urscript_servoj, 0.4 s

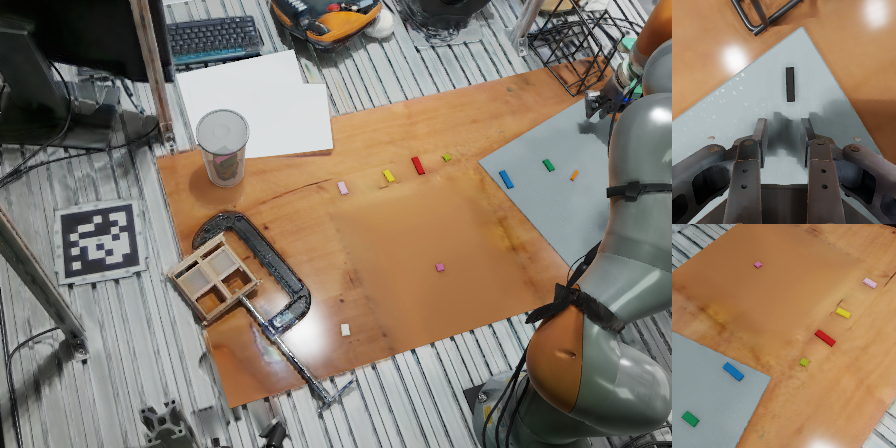R joints -40 65 0 -42 3 66 -22, 613 -493 43, 14 -3 -99, -32 -95 -2, 30. Camera -76 569 1345, 40 -23 -89, -32 -94 10
servoj([-0.7060, 1.1363, 0.0008, -0.7410, 0.0563, 1.1504, -0.3925])
rq_move(168)

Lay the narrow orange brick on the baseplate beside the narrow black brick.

servoj([-0.6770, 0.9421, -0.0100, -1.1137, 0.0340, 1.0498, -0.0062])
rq_move(169)
